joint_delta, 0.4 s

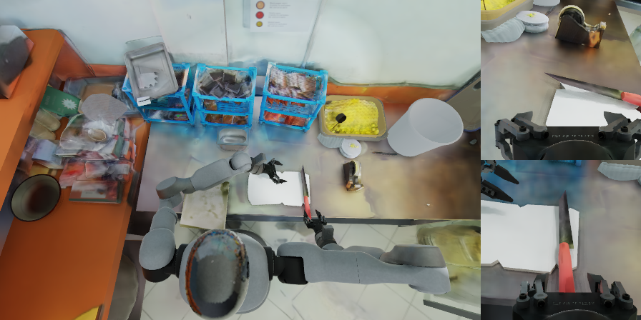R joints -69 -26 -51 134 73 38 23, 232 -404 60, 72 5 -70, 7 -100 0, 56. L joints 19 -77 39 -81 -46 40 22, 429 -280 68, 3 -82 -58, -97 -17 19, 102. Camera 43 -44 1289, 35 1 -94, 3 -100 0

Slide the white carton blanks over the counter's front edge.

R518575510440479457496487
